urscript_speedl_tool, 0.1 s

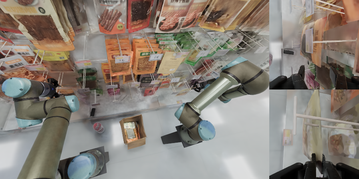R 804 1054 650, -26 93 26, -17 -31 94, 11. L -433 660 338, -8 89 45, -16 -45 88, 54. Camera 1314, 8 87 49, 100 -9 0

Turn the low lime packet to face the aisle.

speedl(in_tool([-0.006, 0.012, -0.001, 0.00, 0.00, 0.00]), a=5) # right
rq_move(211) # right
speedl(in_tool([0.000, 0.000, 0.000, 0.00, 0.00, 0.00]), a=5) # left
rq_move(97) # left
